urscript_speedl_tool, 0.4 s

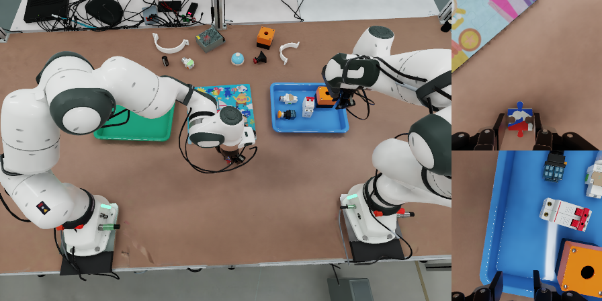R 433 924 621, 0 100 0, -18 0 98, 36. L 0 1064 438, -1 100 0, 82 0 -58, 34. Camera 1076, -1 91 41, 100 1 0

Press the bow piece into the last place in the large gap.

speedl(in_tool([0.000, 0.000, 0.000, 0.00, 0.00, 0.00]), a=5) # right
rq_move(152) # right
speedl(in_tool([0.001, -0.001, 0.001, 0.00, 0.00, 0.00]), a=5) # left
rq_move(158) # left
